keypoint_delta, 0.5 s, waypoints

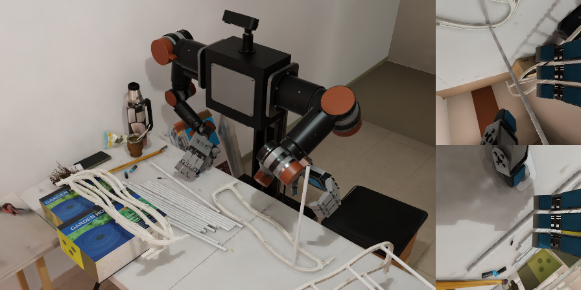R -120 1355 1748, -51 86 -7, 59 40 70, 34, tips -98 -65 136, -99 -111 135, -73 -127 132, -46 -142 128. L 301 1100 1270, -60 44 -67, 80 25 -54, 53, tips -101 60 139, -106 127 140, -79 142 138, -49 153 133. Camera 1380, 0 56 83, 100 0 0

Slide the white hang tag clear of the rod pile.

R534500495496498499502502505t500499499i500500500m500501500r500500500 L500500500504501497496499502r500500500
